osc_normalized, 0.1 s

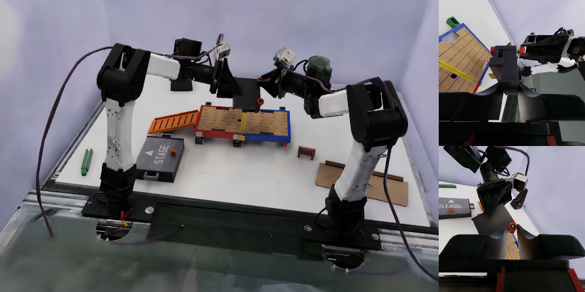R 363 -59 250, 45 89 4, 81 -43 40, 21. L 347 11 210, 5 -98 -19, -49 -19 85, 29. Camera -714 -79 863, 77 11 -63, 14 -99 0

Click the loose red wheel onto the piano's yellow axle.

[0.001, -0.001, -0.007, 0.000, 0.000, 0.000, 0.87, -0.005, -0.002, 0.001, -0.002, 0.000, -0.006, 0.68]
